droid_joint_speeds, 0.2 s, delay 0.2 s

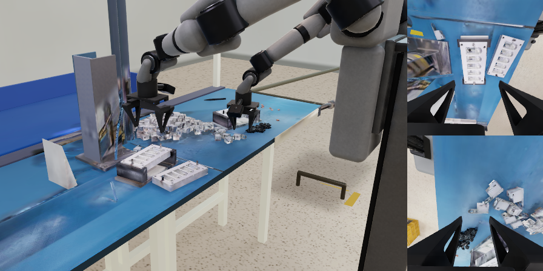R joints -55 38 -83 -91 -9 31 -53, 418 -144 43, 0 -1 -100, 96 27 0, 53. L joints -51 48 -57 -92 -13 37 -71, 491 249 146, 0 0 -100, -99 -12 0, 89. Camera -277 1014 537, 56 -75 -36, -80 -60 1

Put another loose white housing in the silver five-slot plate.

[0.06, -0.07, 0.02, 0.10, -0.03, -0.01, 0.01, 0.40, 0.00, 0.00, 0.00, 0.00, 0.00, 0.00, 0.00, 0.01]
